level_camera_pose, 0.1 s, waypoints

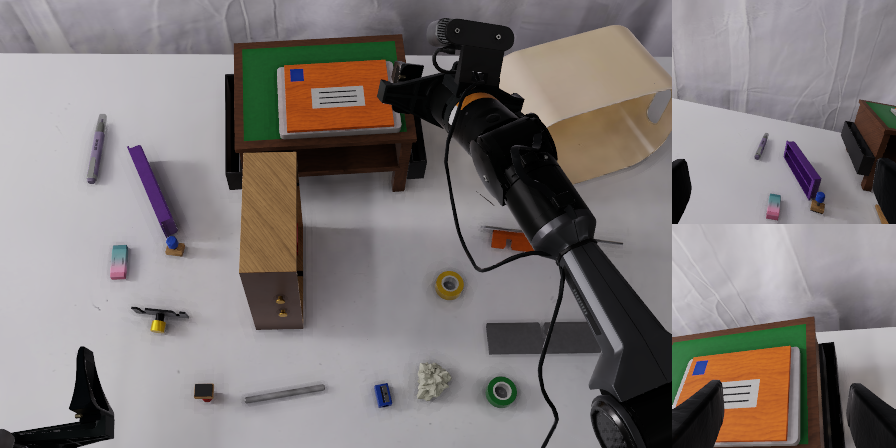R 109 689 539, -25 52 82, 95 29 10, 68. L -306 742 207, -11 2 99, 98 -17 11, 100. Camera 972, 0 89 45, 100 0 0
R527672385475552582595529510068 L423686302489502599598483511100

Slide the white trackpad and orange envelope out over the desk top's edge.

R521678391476550583595528510063
